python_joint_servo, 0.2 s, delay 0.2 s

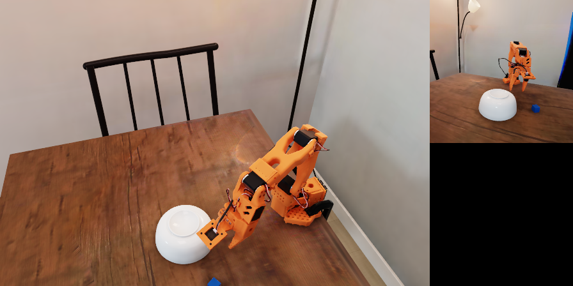R joints -20 -23 44 50 -87, 181 54 54, 31 9 -95, -33 94 -2, 43. Camera 316 393 648, -23 -71 -67, -95 31 0
arm.servo_j([-0.355, -0.409, 0.765, 0.878, -1.520])
arm.gripper.move(0.043)

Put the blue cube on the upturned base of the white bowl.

arm.servo_j([-0.544, 0.129, 0.122, 1.084, -1.500])
arm.gripper.move(0.039)
